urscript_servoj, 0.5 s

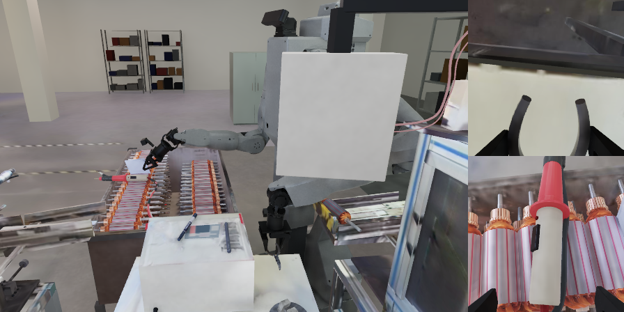R joints -10 -5 2 91 -29 -50 -33, 687 -284 164, 69 -22 -69, -32 -95 -2, 67. L joints -20 66 -18 -111 -30 14 62, 317 395 56, 1 -5 -100, -98 21 -2, 52. Camera 765 1237 747, -32 -88 -34, -94 34 0
servoj([-0.1759, -0.0943, 0.0272, 1.5799, -0.5027, -0.8704, -0.5675]) # right
rq_move(66) # right
servoj([-0.3528, 1.1462, -0.3228, -1.9307, -0.5225, 0.2522, 1.0839]) # left
rq_move(107) # left

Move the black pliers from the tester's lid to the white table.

rq_move(62) # right
servoj([-0.2765, 1.1054, -0.3661, -1.8380, -0.5486, 0.1681, 1.0917]) # left
rq_move(224) # left
